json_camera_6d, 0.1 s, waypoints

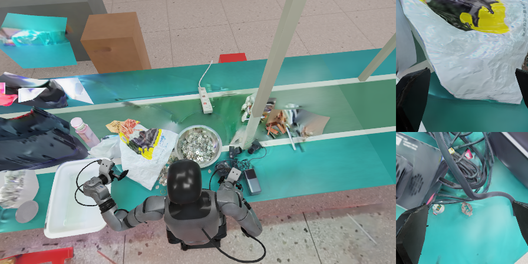R 179 259 1111, 32 -1 95, 86 43 -28, 80. L -382 176 1036, 38 -34 86, 91 32 -28, 80. Camera 1151, -2 -52 -85
{"right": {"position": [0.179, 0.259, 1.111], "rotation": [0.399, -0.905, -0.147, 0.860, 0.425, -0.283], "gripper": 0.080}, "left": {"position": [-0.382, 0.176, 1.036], "rotation": [0.179, -0.887, -0.426, 0.907, 0.317, -0.278], "gripper": 0.080}}

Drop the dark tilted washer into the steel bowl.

{"right": {"position": [0.179, 0.265, 1.121], "rotation": [0.398, -0.906, -0.146, 0.860, 0.424, -0.283], "gripper": 0.039}, "left": {"position": [-0.382, 0.176, 1.036], "rotation": [0.179, -0.887, -0.427, 0.907, 0.317, -0.278], "gripper": 0.080}}
